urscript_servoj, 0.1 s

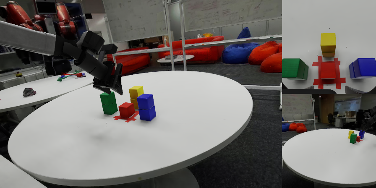R joints -14 112 88 -19 -10 -9, 507 -99 129, 74 0 -67, -1 -100 0, 64. Camera 45 -583 328, 75 57 -32, 55 -82 -16
servoj([-0.2373, 1.9626, 1.5381, -0.3259, -0.1733, -0.1544])
rq_move(36)

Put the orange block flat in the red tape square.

servoj([-0.2349, 1.9390, 1.5225, -0.3277, -0.1785, -0.1585])
rq_move(33)
